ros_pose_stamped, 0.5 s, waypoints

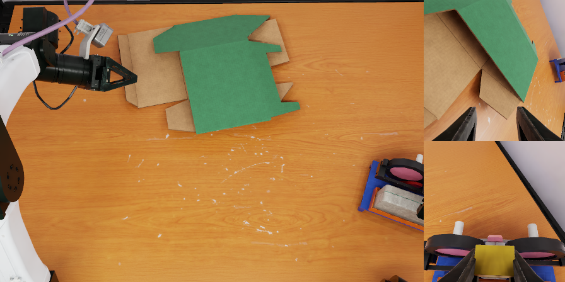R 209 -406 160, 77 -32 -56, -38 -92 0, 26. L 449 181 122, 16 -84 -52, -46 -53 71, 34. Camera -7 -6 850, 40 2 -92, 0 -100 -2
right_pose: {position: {x: 0.2091, y: -0.4057, z: 0.1595}, orientation: {x: 0.867, y: -0.171, z: 0.460, w: 0.091}}
right_gripper: {position: 0.0260}
left_pose: {position: {x: 0.4493, y: 0.1815, z: 0.1219}, orientation: {x: 0.857, y: -0.169, z: 0.183, w: 0.452}}
left_gripper: {position: 0.0337}

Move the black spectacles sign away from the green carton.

right_pose: {position: {x: 0.2058, y: -0.4415, z: 0.1422}, orientation: {x: 0.847, y: -0.253, z: 0.448, w: 0.132}}
right_gripper: {position: 0.0156}
left_pose: {position: {x: 0.5194, y: 0.2414, z: 0.0912}, orientation: {x: 0.908, y: 0.025, z: 0.159, w: 0.387}}
left_gripper: {position: 0.0336}
